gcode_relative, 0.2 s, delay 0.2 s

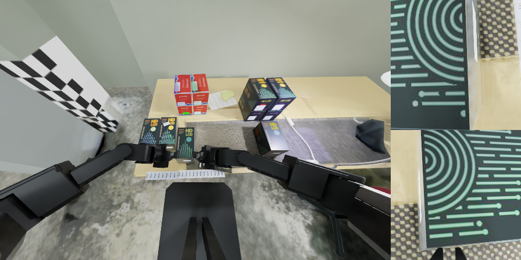R 373 20 83, 22 67 -71, 97 -8 22, 7. L 372 139 82, 15 -53 -83, -98 4 -21, 0. Base. Camera 217 26 627, 50 1 -87, 1 -100 0

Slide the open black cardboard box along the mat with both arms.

T1 G91 G1 X-8.9 Y3.3 Z2.5 A0.7 B0.4 C0.7 S7.4
T2 G91 G1 X-7.5 Y-1.2 Z1.9 A-0.2 B0.2 C-0.3 S0.0
